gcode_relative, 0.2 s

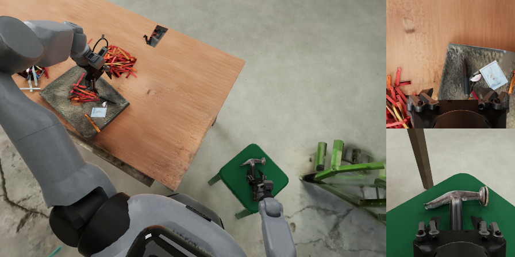R 465 -179 459, 62 33 -71, 47 -88 0, 61. L 383 616 842, 1 0 -100, -100 3 -1, 89. Camera 103 7 1697, 32 18 -93, 48 -88 0

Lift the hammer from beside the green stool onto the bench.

T1 G91 G1 X-0.5 Y0.1 Z-0.6 A0.0 B0.0 C0.3 S18.8
